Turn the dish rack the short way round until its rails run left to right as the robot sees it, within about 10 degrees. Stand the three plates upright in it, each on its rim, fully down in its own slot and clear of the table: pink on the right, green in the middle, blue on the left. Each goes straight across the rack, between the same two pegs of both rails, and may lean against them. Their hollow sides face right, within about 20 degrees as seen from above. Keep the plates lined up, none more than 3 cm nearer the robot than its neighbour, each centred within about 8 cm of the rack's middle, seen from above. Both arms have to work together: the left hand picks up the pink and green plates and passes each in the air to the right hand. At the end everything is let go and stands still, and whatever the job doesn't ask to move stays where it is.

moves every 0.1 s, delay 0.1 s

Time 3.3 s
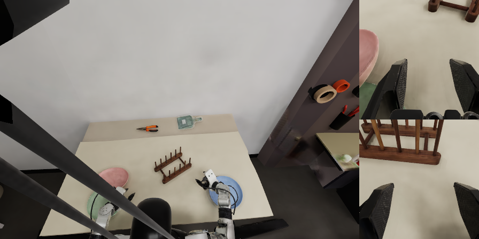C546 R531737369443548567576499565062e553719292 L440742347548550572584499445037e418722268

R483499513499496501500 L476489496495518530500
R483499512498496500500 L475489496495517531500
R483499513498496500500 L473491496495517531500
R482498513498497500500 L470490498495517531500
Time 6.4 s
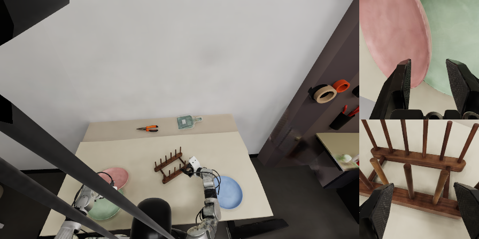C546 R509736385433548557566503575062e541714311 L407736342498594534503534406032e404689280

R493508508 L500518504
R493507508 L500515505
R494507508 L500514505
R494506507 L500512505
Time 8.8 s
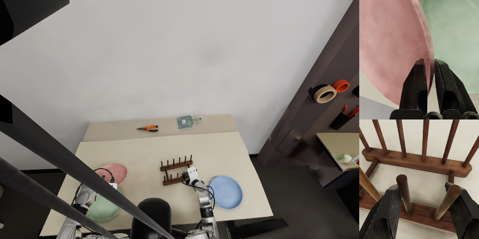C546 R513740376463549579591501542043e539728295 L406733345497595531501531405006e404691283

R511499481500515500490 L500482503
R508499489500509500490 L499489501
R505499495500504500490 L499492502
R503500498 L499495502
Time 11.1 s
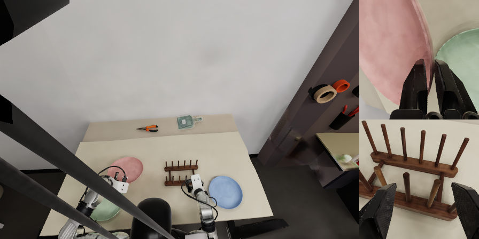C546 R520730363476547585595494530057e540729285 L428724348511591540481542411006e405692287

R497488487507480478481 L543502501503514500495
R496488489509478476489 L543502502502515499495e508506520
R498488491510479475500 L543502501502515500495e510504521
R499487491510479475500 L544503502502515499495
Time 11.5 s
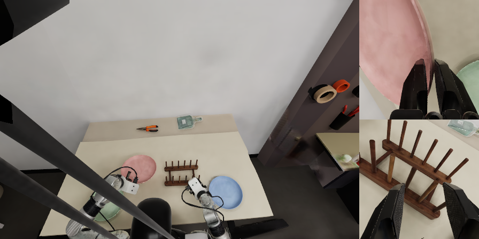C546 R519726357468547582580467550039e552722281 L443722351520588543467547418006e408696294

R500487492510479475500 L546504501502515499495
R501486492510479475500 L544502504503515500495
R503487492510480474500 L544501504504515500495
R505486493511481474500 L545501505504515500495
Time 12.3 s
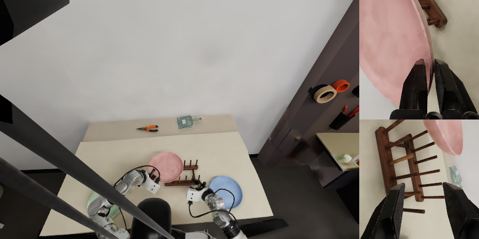C546 R518719347453550573511421561038e565703275 L474720356538583541445556438006e420699311

R507484495511483476500 L545501505503514500495
R508488497508488482500 L533500505504511500495
R509492499506493487500 L524500504504509500495
R509495502503498493500 L513500501502505501495
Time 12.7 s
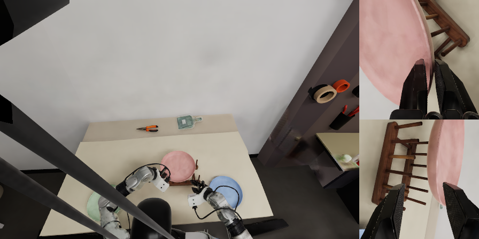C546 R518716344450553568478416549038e566697274 L487720359545581538438559448006e428698317

R509498503502501496500 L510498499502504501495
R509498504501503499500 L506498498502502501495
R509499505500503499500 L505498498502502501495
R508499505500504500500 L506498497502503501495
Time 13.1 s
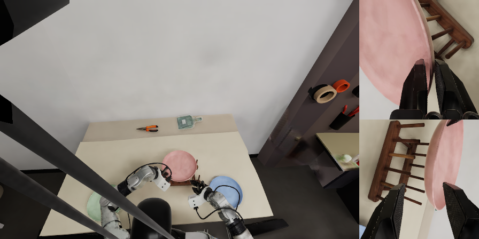C546 R518715344450554568472416547038e566696274 L488721360545581538437559449006e429698318

R509499505500504500500 L506498497502503501495
R507499503500503500500 L505499498
R505499502 L503499499
R502500501
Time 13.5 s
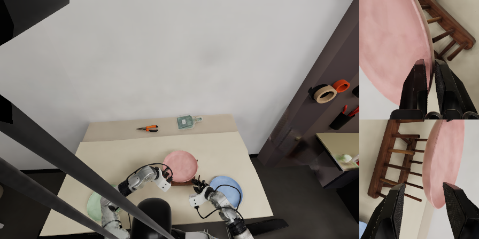C546 R520715345452554569473416547038e567695274 L489720359546581538436559451006e430698318

hold
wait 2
R500501504501500499500
R499501507
R499502513501500497500
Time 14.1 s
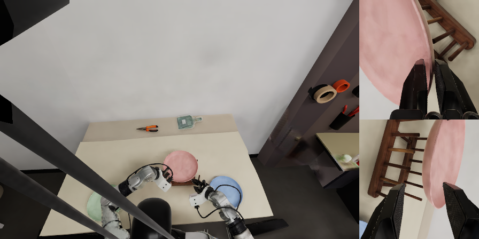C546 R520715345452554569473416547038e567695275 L490720359546580538436559451006e430698319

R499504517501500495500
R498508518500500496500
R497511516499501497500
R495513513
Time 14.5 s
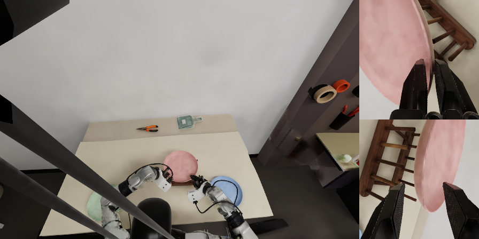C546 R519716351454554570469416545038e567693281 L490720359546580538436559451006e430698319

R495513512
R495513511
R494512511
R495510510
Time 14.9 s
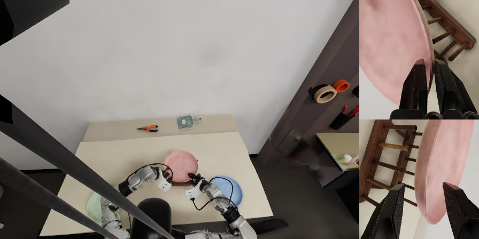C546 R516719355455555570469417546038e566695286 L490720359546580538436559452006e430698319

R495508509
R497507508
R497505507
R498503505
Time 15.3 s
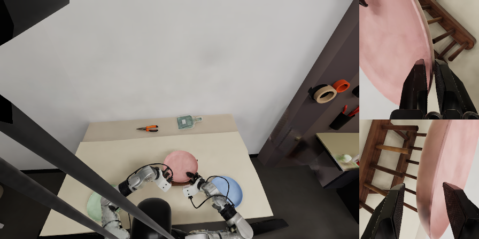C546 R514722358455556570469417547038e565698289 L490720359546580538436559452006e430698319

R499500502
R499498501501500499462
R499497501502499500462
R499497501502499500476
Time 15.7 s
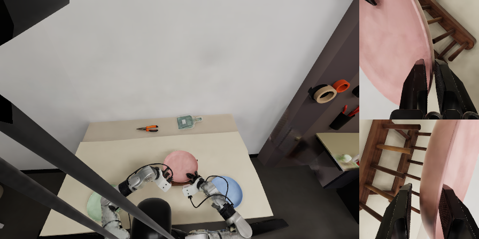C546 R514723359455556570469417547018e564698290 L489720359545581538436559451006e430698319

R499498500501499499488
R500498501500500499488
R500499500500500500489
L500499499500500499523
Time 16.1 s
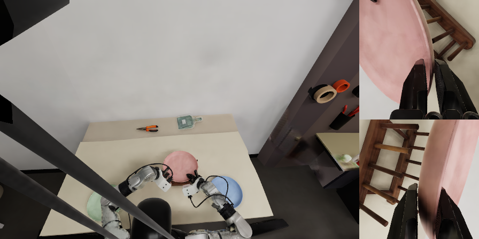C546 R514723359455556570469417546012e564698290 L489720360545581538436559451006e430698319

L500499499500500499523
R499498501501500500491 L499500499499500500516
R499498501501500500491 L498502501
R499498501501500500491 L497502501
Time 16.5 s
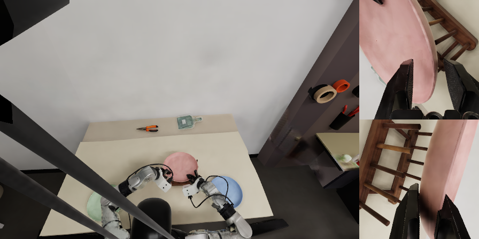C546 R514723359456557569468418547010e564698290 L490720359546580538436560453027e430698319

R499498501 L498501501
hold
L494493496
L489485491
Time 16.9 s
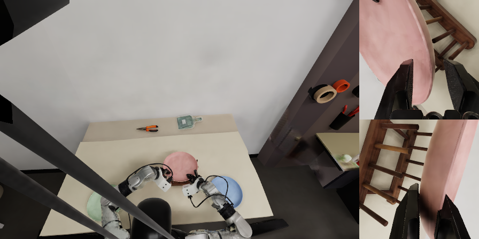C546 R514723359455556570468417546010e564698290 L489720360545580538436559452028e429698318

R499499499498502506491 L474482483500499499500
R499499499496504511491 L463484477500498499500
R498497498492507522491 L448499472500495499500
R498495498490509528491 L443510469500495499500
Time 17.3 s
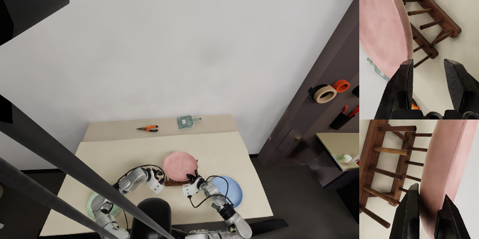C546 R513723359453555569476417550010e564700290 L478715354543581540437559449028e420696311

R499493499488512532491 L439517468500495499500
R498490500488512533491 L441515469501497498500
R498489499487512533491 L441514470502497497500
R497488499487511533491 L443512472503497496500
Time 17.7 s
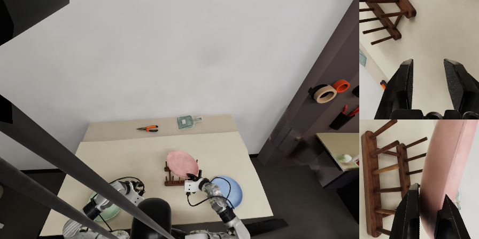C546 R512719359445547569513423563010e563705288 L452725342537583542443556440028e407689289

R498486499487511533491 L447507475504498495500
R498485500488511533491 L446511475503494490500
R498485500487511533491 L431528467497490494500
R499484500487510533491 L422535462494489498500
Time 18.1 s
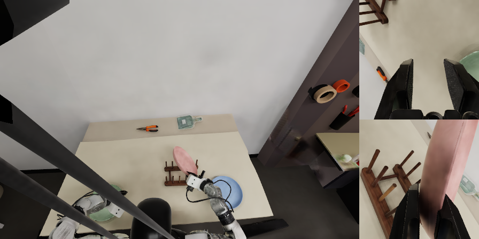C546 R512712360439533572553450569010e560711286 L431727333539577550448563443028e412665277

R500484501487510533491 L419536460493489501500
R500482502488510533491 L420533461494489501500
R500481502488509532491 L422530461494489502500
R501482502488508530491 L424528461494489502500
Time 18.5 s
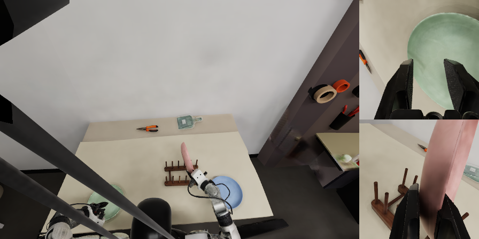C546 R513706362439523576573481565010e557716287 L410736324537577552455564438028e409670276

R500486501491505523491 L439520467494492503500
R499491499494503516491 L454514473494493503500
R498496499497501508491 L471506480495495504500
R497498498499499504491 L482505483495497503500
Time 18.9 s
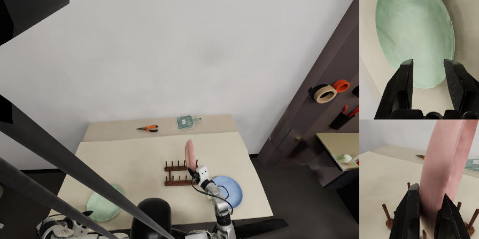C546 R515702363441516579581507559010e554719289 L394743317534577554460563434028e405679279

R495498498 L489503486495498503500
R495499498 L490503487495498503500
R496499498 L492502489496498503500
R496499498 L492502489496498503500
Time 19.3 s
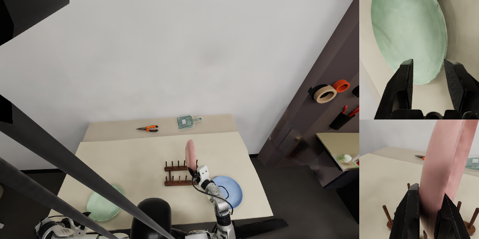C546 R515701364441516579581508558010e554719289 L393743316533578553460563433028e405680279

R496499498 L493502491497498502500
R497499499 L496502495
R498500499 L497501497
hold
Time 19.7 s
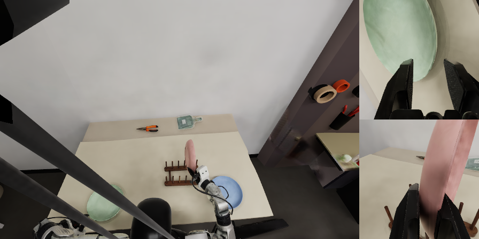C546 R514701363440515579580509559010e554719289 L391744313531580551460560431028e405680279

hold
hold
hold
R499505500499502499491 L500502500
R499510500498503498491 L501505501499500500500
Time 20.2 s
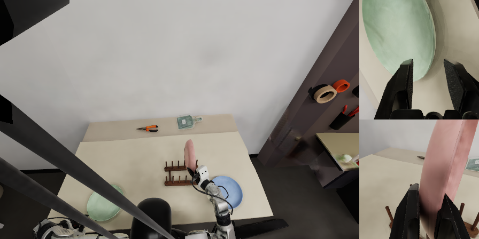C546 R514701363440515578580509560010e553719289 L391744313531580551460560430028e405680279

R500518501497506496491 L502511502
R501523501497507494491 L502515503498500501500
R502526501497506495491 L503515505
R504525501498504496491 L503514505
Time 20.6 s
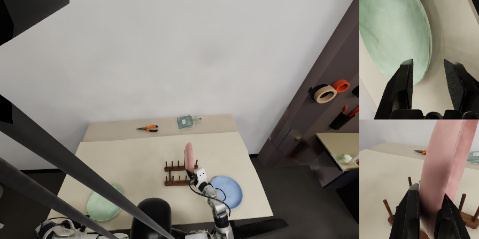C546 R513708363445521581583508555010e552721287 L391748313530582550460558429028e405682280

R505527502499502498491 L505513507
R505530502 L506512508
R503530502 L506510508
R502529501 L505509509
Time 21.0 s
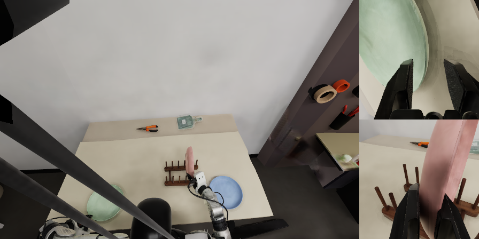C546 R514718363446522581584509553010e550723282 L392752315529582549459557429028e405685280

R501525501500500499491 L506508510501501499495
R501521500499500499491 L507507510501501499495
R500516500 L505506509
R500514500499500499491 L505505508
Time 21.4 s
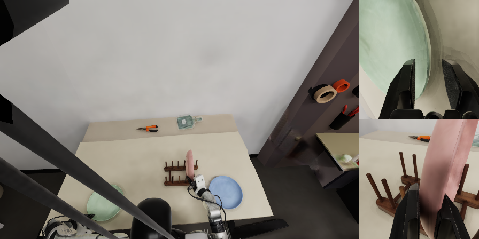C546 R514725363446522581584509553010e549725280 L394754317530582549459557429023e404686281

R500509500 L505503508
R500506500 L503500505
R500503500 L502500504501500500477
R500503500 L502499504501500500477
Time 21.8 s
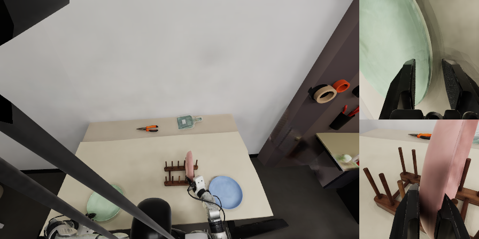C546 R514727363446522581584509553010e548726280 L394756318530582549459557429017e404687281

R500502499 L502499503501500500490
R500502499 L502498503
R500502499 L501498503
R500502499 L501499503
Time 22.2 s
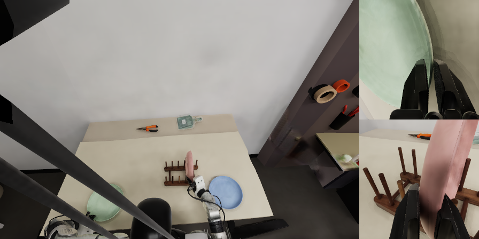C546 R514727364446522581584509553010e548726280 L395756318530582549459557429004e404687281

R500502499
R500502499
hold
hold
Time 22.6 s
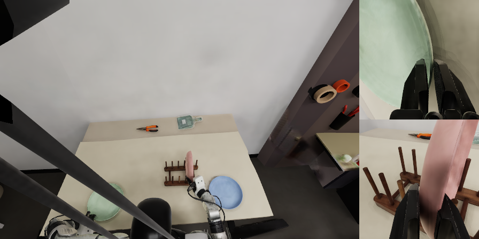C546 R514727363447523581584508553010e548726280 L395755319530582549459558429004e404686281

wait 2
R500501500499501500514 L500491500
R500501500499501500511 L500482500
R504499493499500500508 L505470502
R508493488 L511465503499501498496
R515490477 L522465507500503498496
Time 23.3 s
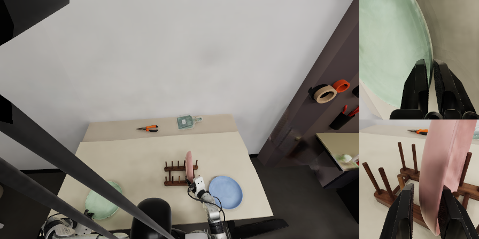C546 R515729362447526581585509552020e548725278 L394748319528582550458557429004e405681280

R518486470 L531470510499504498496
R517483470505498497500 L542476514500505499496
R514479475507497494500 L550481519500506499496
R506479485510492485518 L558484522500507498496
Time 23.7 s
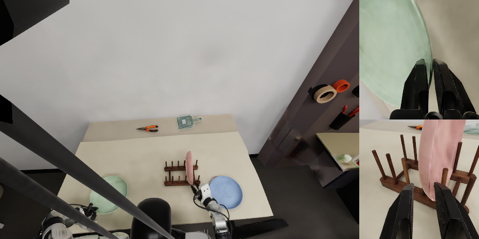C546 R522727350447527581584506553020e552721268 L406737324530583547454556431004e408672277

R499481493512489477518 L561486525500507498496
R495484499514487471510 L562485526501507499496
R494486499514486469500 L562485526501508500496
R493487499514486469500 L563484526501508499496
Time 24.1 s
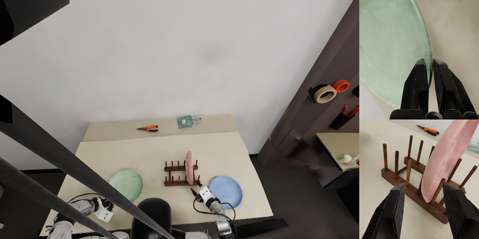C546 R520722347443532576572475564037e556716267 L425733332533584543448555434004e408672277

R493486500514486469500 L564484526501508499496
R492487500514486469500 L562483526502507500496
R493487500514485468500 L561482526502507501496
R493487500514485469500 L558481525502506501496
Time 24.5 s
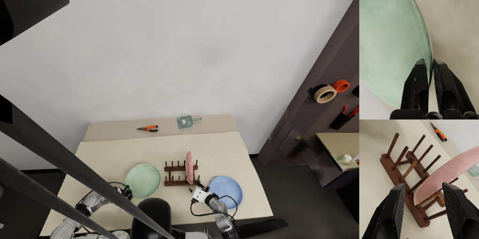C546 R518720346443539572549445568037e561710269 L444729341538583540443555439004e406681284

R494487500514486469500 L556482525502506502496
R494487500514486469500 L554484525502506503496
R494487501514486469500 L554487525501506503496
R495487501514486470500 L551488525501505503496
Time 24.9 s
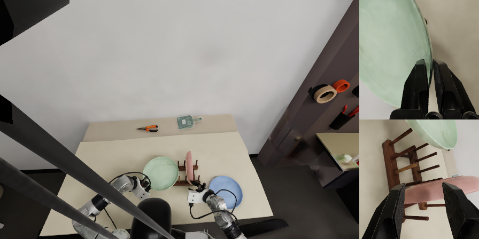C546 R515718345446548569512423563037e564703273 L466723350542583536437556446004e412694302

R495488501513487471500 L549488524501504503496
R497491501510491478500 L536490519502503502496
R499492502508494484500 L526492514502502501496
R501495503505497492500 L513493508
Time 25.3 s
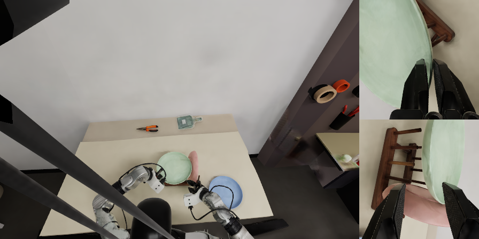C546 R513716344452554569477417550037e566696277 L481721358541585533434552447004e424695316

R502496503503499496500 L510492503503502500496
R502497503 L506492501504502499496
R503497504 L507491501504503499496
R503497503 L507490501504503499496
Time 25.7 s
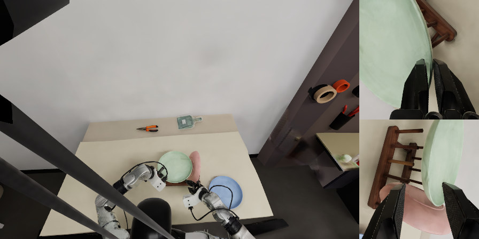C546 R513716344452555568474416549037e567695277 L481722358540586532433552446004e426695317

R503497503 L507491501504503499496
R503497503 L506492500503502499496
R503498503 L504494500
R502498502 L503495500
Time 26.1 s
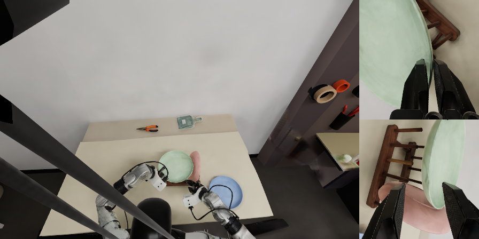C546 R514716344452554569474416548037e567695278 L483720359541585534432553449004e427695317

L501498500
hold
hold
hold
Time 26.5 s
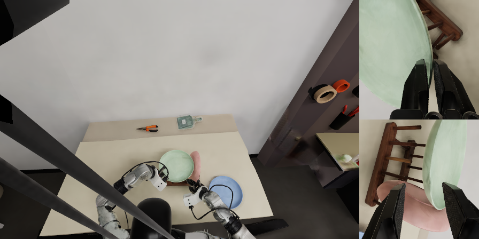C546 R514715345453554570474416548037e567695278 L483719359541584534432554449004e427694317

hold
R500501504501500499500
R500501508502500498500
R499504515503499496500
R500507519504500494500
R498511518502500496500
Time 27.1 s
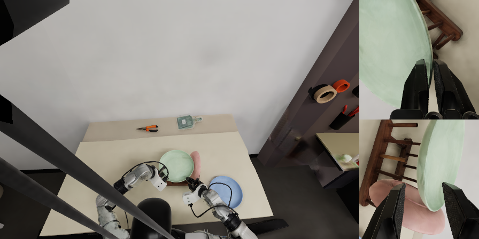C546 R513715348453553571470415544037e567694281 L483719359541584534432554450004e427694317

R496515516
R494516514
R493516513
R494515511
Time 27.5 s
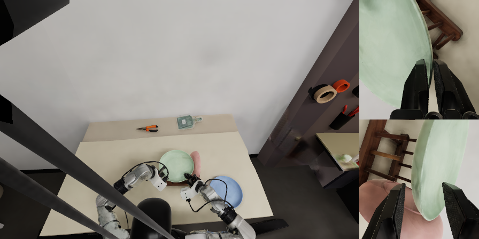C546 R511718355454552572469415542037e565696288 L483719359541584534432554450004e427694317

R494513510
R495510508
R495508507
R497505505
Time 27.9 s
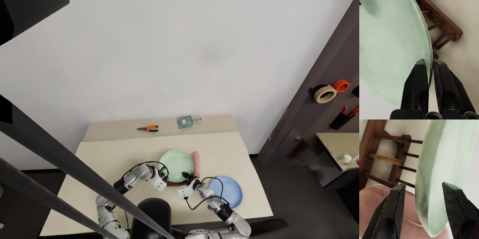C546 R509722358455553572469415543037e564699292 L483719359541584534432554450004e427694317

R498502502
R499500501501500499463
R498499500501500500463
R498499500501499500477
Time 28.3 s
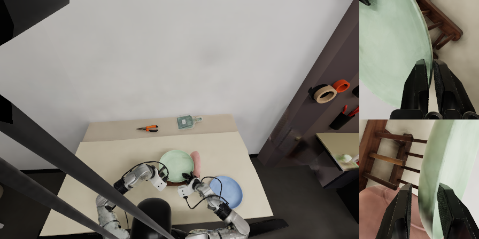C546 R509723359456554572468416543017e563700293 L483719359541584534433554449004e427694317

R497499499500499500491
R498499499500499500491
R499499500500500500491
R498499499 L501500500500500500524
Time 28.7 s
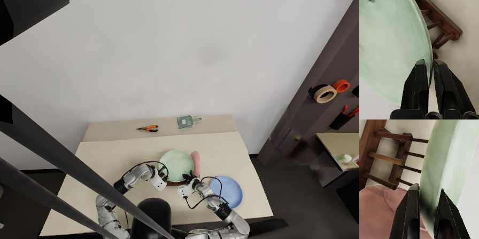C546 R509723359456554572468416543010e563700293 L483719359541584534433554449004e427694317

L501500500500500500524
R499498501 L500500500499500500517
R500498502
R500498502
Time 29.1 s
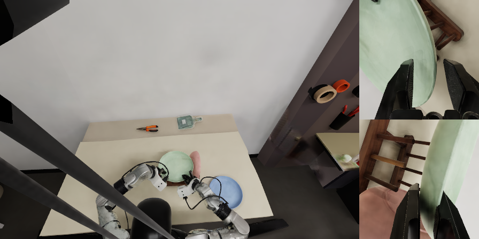C546 R508723358455554571468416544010e563700293 L483719359542584535432554450027e427694317

hold
hold
L494492496
L488483492
L469478492
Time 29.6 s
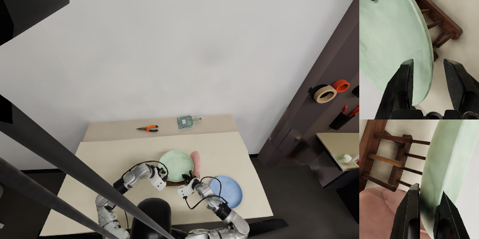C546 R508723359455554572468416543010e563700293 L482718359541584535432554450027e425693316

L454478493e468484477
R490490500499500502491 L438488499500501499511e464487470
R481481499498501504491 L434498502499502499511
R467470497496503510491 L448502504499502498506
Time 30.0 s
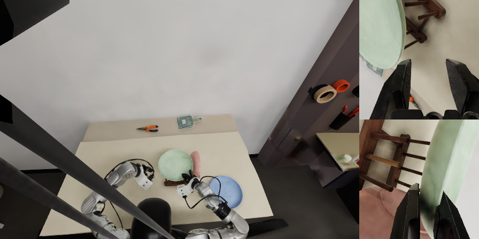C546 R507720359455553572469415543010e562700295 L464712357539585536433553449034e416689309

R461467496493504513491 L463501504
R465471496490506518491 L483501501
R474480496488508520491 L491502500
R486493496486509523491 L498502498
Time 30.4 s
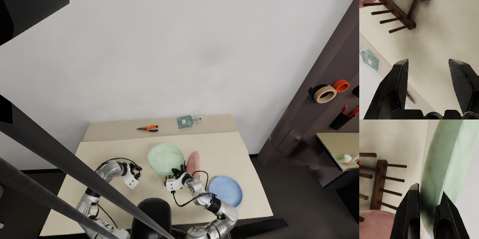C546 R492706359449549571490415551010e554704307 L452712358541584535432554450038e413688305

R493496497487510526491 L498502498
R503501497487510530491 L498502498
R508502499487511532491 L498503499
R511502500487511533491 L499502499
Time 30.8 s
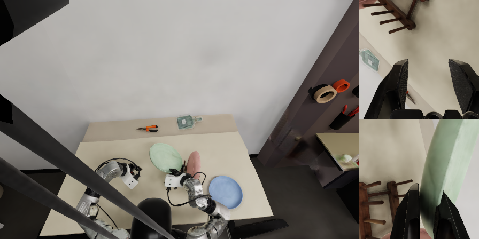C546 R491706358442543569525428565010e548712307 L452712358541584535432554450038e412688304

R511499500488511533491 Le499494498
R512499500488511533491 Le499494498
R512499500488510532491
R512498501488510532491 L501502500
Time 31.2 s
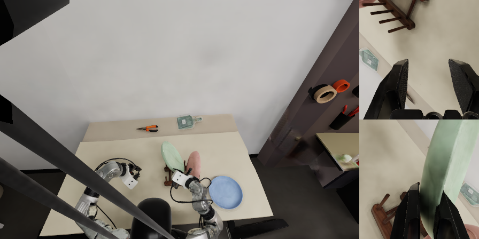C546 R494704359438532572556453569010e542722302 L451712358541584535433554449038e412687304

R513499501488509532491
R513499502488509531491
R513499502489508530491
R508500501491505523491
